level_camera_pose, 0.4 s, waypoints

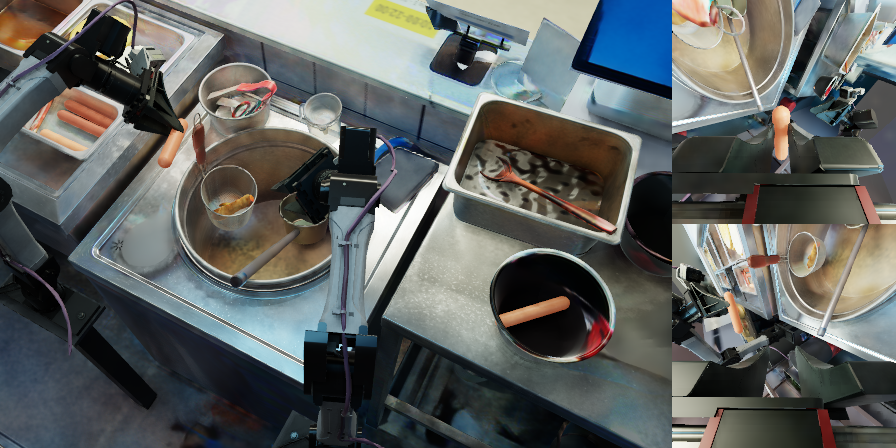R -91 920 598, -55 64 53, 50 77 -41, 41. L -305 917 746, 75 66 -3, 66 -75 7, 19. Camera 1218, 0 86 51, 100 0 0
R477730400445564553550577459041 L424729436575566497566425507019

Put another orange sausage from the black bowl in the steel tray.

R516726386477579557555558440041 L387731455547587517578451539000
